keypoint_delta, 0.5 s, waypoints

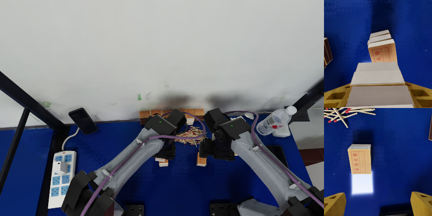R 199 733 184, 1 100 -2, 99 -1 -11, 65. L -7 719 185, -1 100 -1, 99 1 -14, 36. Camera 846, 0 88 47, 100 1 0

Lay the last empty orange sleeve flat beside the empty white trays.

R471527502494500509502502498 L491495498501499507511501509
